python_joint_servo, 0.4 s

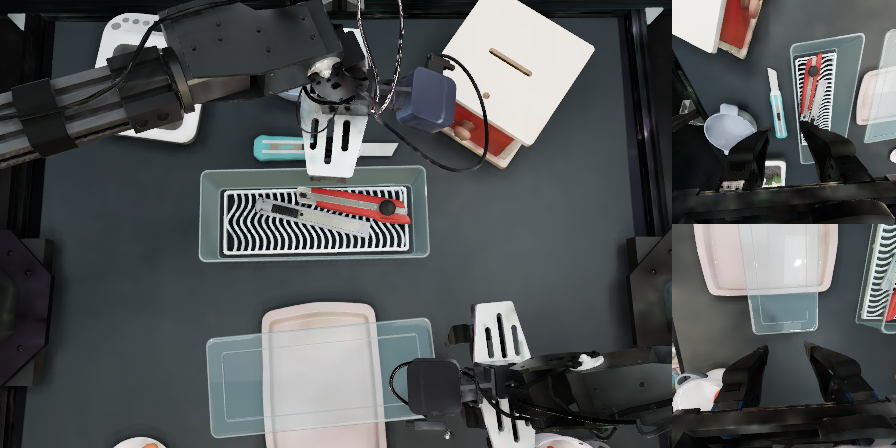R joints 15 -2 44 -8 33 16, -72 -140 60, -3 30 -95, 100 9 -1, 53. L joints 22 28 -17 1 75 28, 198 4 123, 2 -11 -99, -100 7 -3, 41. Camera -1 -1 697, 16 1 -99, 0 -100 -1
right.servo_j([0.266, -0.042, 0.760, -0.138, 0.569, 0.284])
right.gripper.move(0.053)
left.servo_j([0.380, 0.482, -0.301, 0.020, 1.305, 0.483])
left.gripper.move(0.041)

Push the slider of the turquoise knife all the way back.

right.gripper.move(0.054)
left.servo_j([0.462, 0.565, -0.272, 0.034, 1.313, 0.479])
left.gripper.move(0.054)
